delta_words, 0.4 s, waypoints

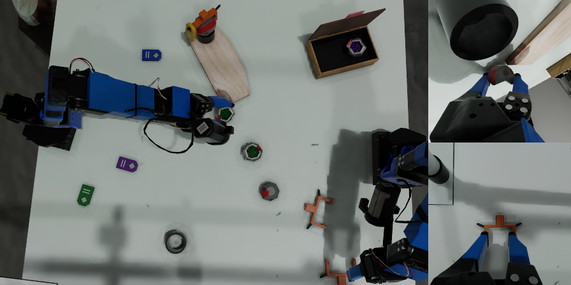R 254 642 -123, -12 92 -36, -99 -13 -1, 26. L 17 694 170, 73 68 2, 37 -43 82, 35. Camera 722, 0 99 16, 100 0 0

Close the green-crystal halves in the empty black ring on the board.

R left 50 up 9 away 14 tipnear 2 cw 2 tipleft 6 open 20 L right 1 up 30 near 4 tipaway 0 close 35
